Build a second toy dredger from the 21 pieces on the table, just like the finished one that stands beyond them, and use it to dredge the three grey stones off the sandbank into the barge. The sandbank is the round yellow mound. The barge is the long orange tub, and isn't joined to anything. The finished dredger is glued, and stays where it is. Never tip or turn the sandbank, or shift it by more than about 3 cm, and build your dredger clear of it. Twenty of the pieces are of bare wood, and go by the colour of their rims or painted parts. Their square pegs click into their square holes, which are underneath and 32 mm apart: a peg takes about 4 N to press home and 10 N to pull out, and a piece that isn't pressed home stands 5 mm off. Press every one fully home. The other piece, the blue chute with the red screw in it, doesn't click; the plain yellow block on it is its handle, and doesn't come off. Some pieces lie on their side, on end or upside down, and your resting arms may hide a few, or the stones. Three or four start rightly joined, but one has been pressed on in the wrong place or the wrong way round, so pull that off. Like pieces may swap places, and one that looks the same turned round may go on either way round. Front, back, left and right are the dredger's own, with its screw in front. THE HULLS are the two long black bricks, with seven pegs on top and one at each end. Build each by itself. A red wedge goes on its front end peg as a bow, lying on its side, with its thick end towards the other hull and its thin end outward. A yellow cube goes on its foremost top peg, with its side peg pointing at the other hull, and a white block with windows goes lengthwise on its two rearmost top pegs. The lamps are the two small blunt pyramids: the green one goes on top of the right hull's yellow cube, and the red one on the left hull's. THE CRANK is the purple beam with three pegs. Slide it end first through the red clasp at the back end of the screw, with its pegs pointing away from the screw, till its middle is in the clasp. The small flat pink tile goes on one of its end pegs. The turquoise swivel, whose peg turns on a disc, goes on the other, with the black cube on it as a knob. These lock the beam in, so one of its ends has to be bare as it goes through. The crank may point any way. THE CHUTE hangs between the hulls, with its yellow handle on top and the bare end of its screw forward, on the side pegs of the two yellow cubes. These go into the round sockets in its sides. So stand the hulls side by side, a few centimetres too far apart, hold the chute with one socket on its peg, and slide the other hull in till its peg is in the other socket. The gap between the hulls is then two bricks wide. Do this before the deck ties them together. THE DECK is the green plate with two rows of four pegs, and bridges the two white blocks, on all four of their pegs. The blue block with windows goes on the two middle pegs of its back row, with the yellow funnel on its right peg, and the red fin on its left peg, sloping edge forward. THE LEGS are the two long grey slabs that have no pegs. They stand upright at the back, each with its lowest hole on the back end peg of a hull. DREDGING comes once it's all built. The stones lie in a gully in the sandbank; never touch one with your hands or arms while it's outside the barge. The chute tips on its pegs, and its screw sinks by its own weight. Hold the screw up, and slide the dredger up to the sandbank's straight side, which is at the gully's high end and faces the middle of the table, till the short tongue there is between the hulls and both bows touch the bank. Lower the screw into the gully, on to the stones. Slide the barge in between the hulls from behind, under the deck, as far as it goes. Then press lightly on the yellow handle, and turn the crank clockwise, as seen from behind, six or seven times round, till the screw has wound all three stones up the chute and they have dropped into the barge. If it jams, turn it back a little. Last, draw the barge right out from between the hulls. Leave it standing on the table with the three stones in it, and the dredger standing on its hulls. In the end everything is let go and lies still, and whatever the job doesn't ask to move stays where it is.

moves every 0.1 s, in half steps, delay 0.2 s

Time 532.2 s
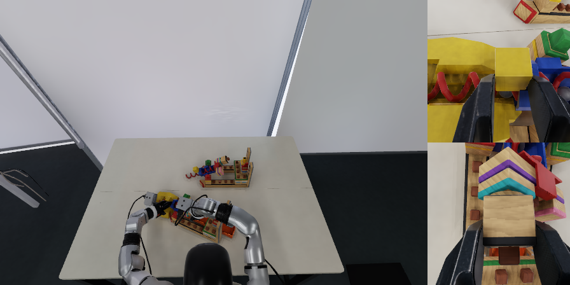C547 R476718348470591528530481593031e525670316 L445734369557547568582458461024e427703294

R506488534510504499490 L504518487493504501490
R509488537510504499490 L504518487492504500490
R509488537511504500490 L506518486492504500490
R507488538513504501490 L504518487493504501490
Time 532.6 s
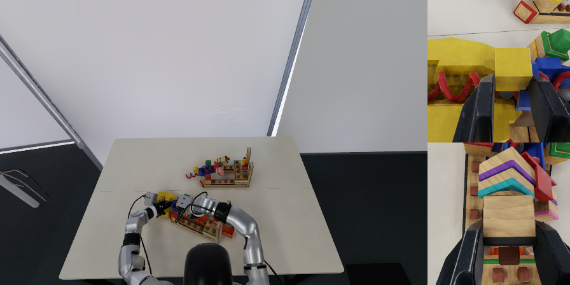C547 R476718349470592526529483594031e523669315 L445734369556547568582458461024e427703294

R509490537514504500490 L506518486494504500490
R507490535514504500490 L503520486492504500490
R507492530514504500490 L504518487492504500490
R504502510 L503520486492504500490
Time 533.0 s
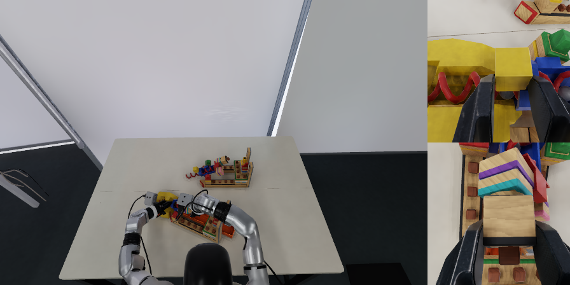C547 R476716352470591527530482594031e523669315 L445734370556547568582458461024e428703294

R501504504 L506518486493504501490
R500504503 L506518486493504501490
R501504504 L506518486492504500490
R501504504 L506518486492504500490
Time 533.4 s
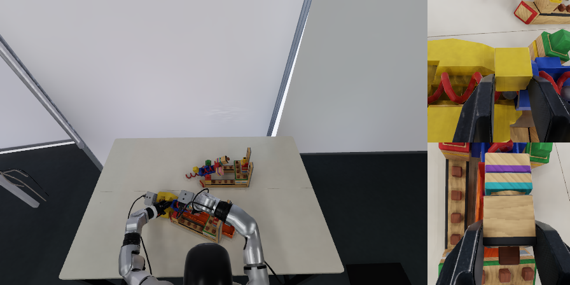C547 R477715355470590531531478593031e523669315 L445734370556547568582458461024e428703294

R501504504 L504518484492504500490
R501504501 L506518486492504500490
R500504503 L506518486492504500490
R500504503 L506518486492504500490
R500504503 L506518486492504500490
R503504503 L506518486492504500490
R506506514 L506518486492504500490
R510506524 L506518486492504500490
R520514537 L506518486492504500490
R526522542 L506518486492504500490
R524532530 L506518486492504500490
R524540521 L506518486492504500490
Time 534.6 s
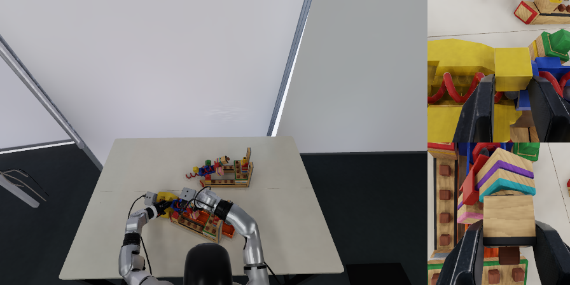C547 R479716359470590532532478592031e523669315 L445734370556547568582458461024e428703294

R520542505 L506518486492504500490
R514540497 L506518486492504500490
R507536482 L504518484492504500490
R501532473 L506518486492504500490
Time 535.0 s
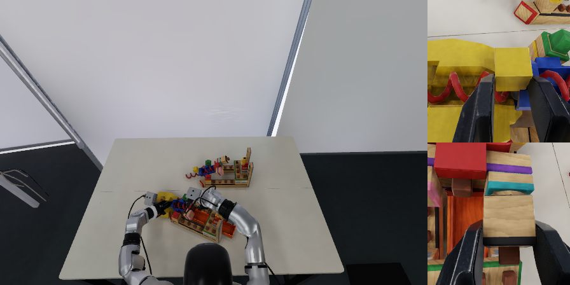C547 R484723361471591531532479593031e526673316 L445734370556547568582458461024e428703294

R493524462 L506518486492504500490
R487520451 L504518484492504500490
R480508444 L504518484492504500490
R473498442 L506518486492504500490
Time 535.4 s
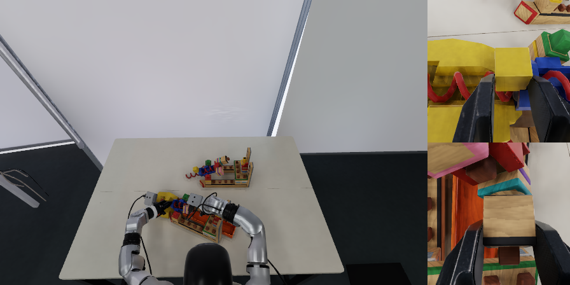C547 R485728358471590534531476592031e530676317 L445734370556547568582458461024e428703294

R468482449 L506518486492504500490
R466472455 L504518487492504500490
R466462469 L504518487492504500490
R464450479 L506518489494504500490
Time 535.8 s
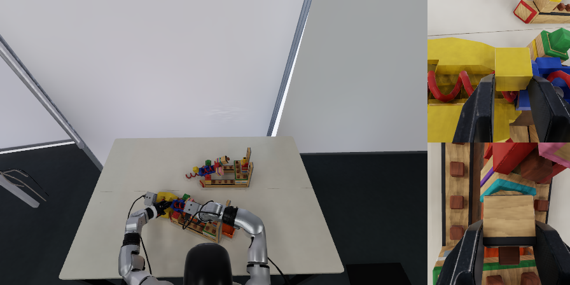C547 R482729350473590534532475592031e531677317 L445734369557547568582458461024e427702294

R476450502 L507518490494504500490
R479446513 L507518490494504500490
R489458523 L506518489493502501490
R495464531 L508518489493504501490
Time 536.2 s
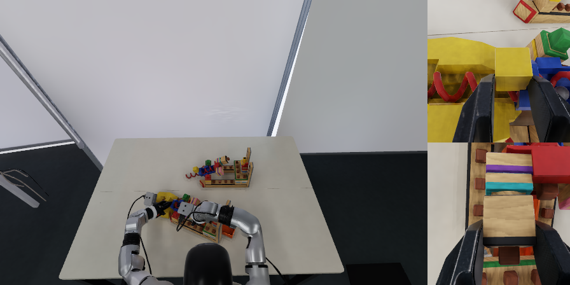C547 R477723346471591531530478593031e527674317 L445734369557547568582457461024e427702294

R499470535506502503490 L506518489493502501490
R505480532506502500490 L506518489492502500490
R506488531506502500490 L506518489492502500490
R504488530508504500490 L506518489492504500490
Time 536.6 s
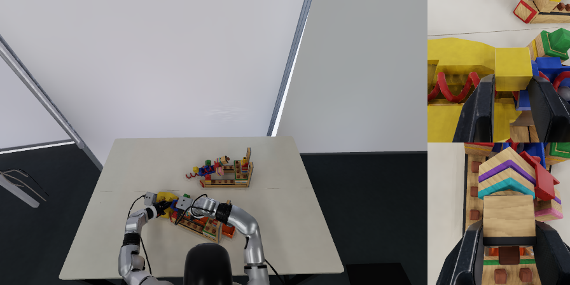C547 R476718349470591529530480593031e524670316 L445734369557547568582458461024e427702294

R506488531508504500490 L506518489493504499490
R509488537511504500490 L507518487494504500490
R509488540511504500490 L507518487494504500490
R509488540514504500490 L507518487494504500490
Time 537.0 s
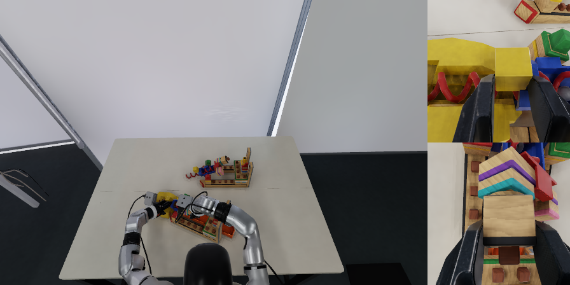C547 R476718350470592525529484594031e523669315 L445734369556547568582458461024e428702294

R507490535514504500490 L506518486492504500490
R507490532517504500490 L506518486492504500490
R507498521510504499490 L506520486492504500490
R501504504 L506518486492504500490
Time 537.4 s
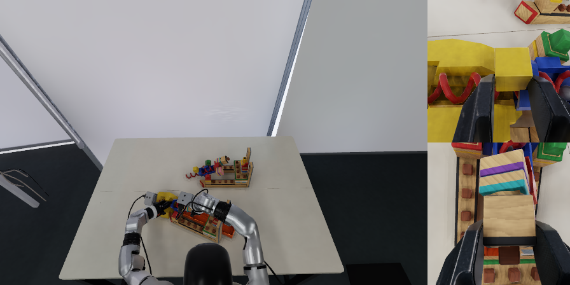C547 R477716353470591529530480593031e523668315 L445734370556547568582458461024e427702294

R501504501 L506518486492504500490
R501504501 L506518486492504500490
R501504501 L506518486492504500490
R501504501 L506518486492504500490
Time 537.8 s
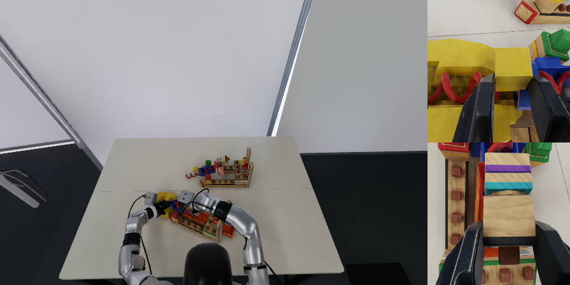C547 R477716355470590531531478593031e523668315 L445734370556547568582458461024e427702294

R501504501 L506518486493504499490
R501504501 L506518486492504500490
R501504501 L506518486492504500490
R501504501 L506520486492504500490
R501504501 L506518486492504500490
R506506514 L506518486492504500490
R512508525 L506518486492504500490
R522516538 L506518486492504500490
R529526545 L506518486492504500490
R527536529 L506518486493504499490
R527542518 L506518486492504500490
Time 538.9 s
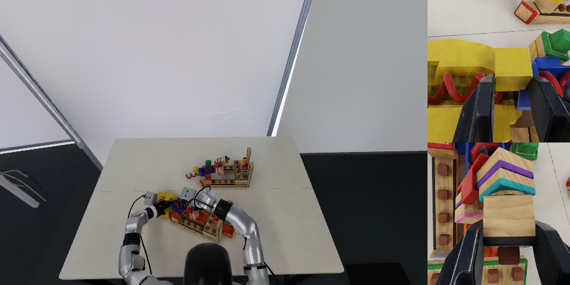C547 R479716359471590532532477592031e523669315 L445734370556547568582458461024e427702294

R518544501 L506518486492504500490
R514542489 L506518486492504500490
R505536474 L506518486492504500490
R497530463 L506518486492504500490
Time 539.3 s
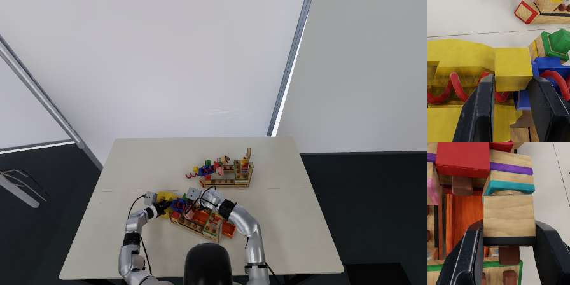C547 R484724361471591531531479593031e526673316 L445734370556547568582458461024e427702294

R488522452 L506518486492504500490
R483516441 L506518486493504499490
R475500442 L506518486493504499490
R468486441 L506518486492504500490
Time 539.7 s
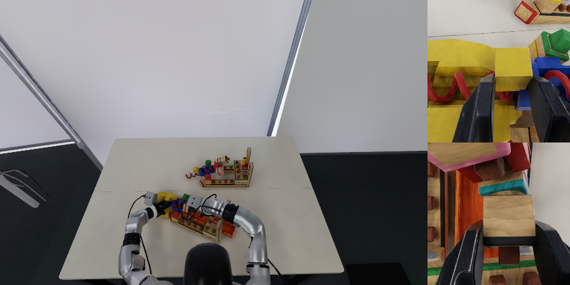C547 R485729356472590534531475592031e530676317 L445734370556547568582458461024e427702294

R467470456 L506518486492504500490
R466460464 L506518486492504500490
R466450480 L506518489492502500490
R475448500 L506518489493502501490
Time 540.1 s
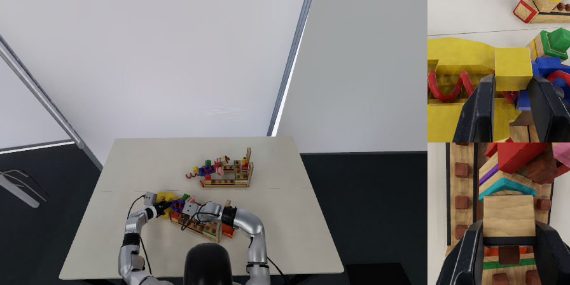C547 R481728348473590533531476592031e530676317 L445734369557547568582458461024e427702294

R482452513 L507520490494502500490
R490462521 L506518489494504500490
R496468530 L506518489493504499490
R500468537506502503490 L508518489493504499490
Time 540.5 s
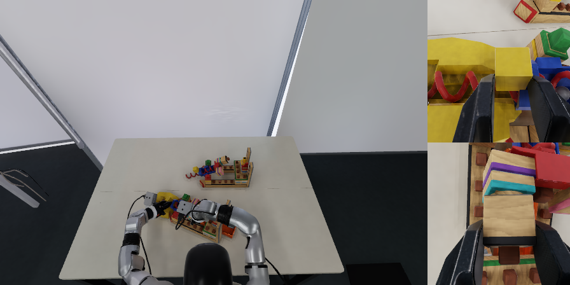C547 R476721347472591530530479593031e526672316 L445733369556547568582458461024e427702294

R505478541506502500490 L508518489493504501490
R510484547506502500490 L507518490493504501490
R519488561510504501490 L506518489493504501490
R526494573513504501490 L507518487492504500490
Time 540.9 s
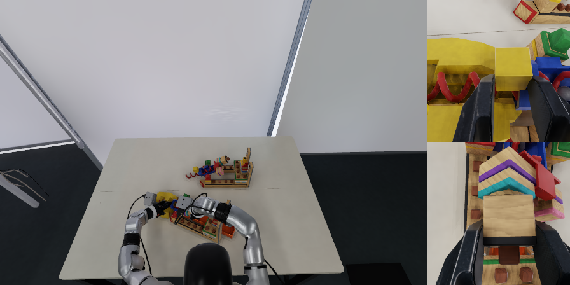C547 R476718349470592526529483594031e524669315 L445734369557547568582458461024e427702294

R535506576516506498490 L507518487493504501490
R542522572516506496490 L506520486492504500490
R530542524 L506518486493504499490
R524544510 L507518484492504500490
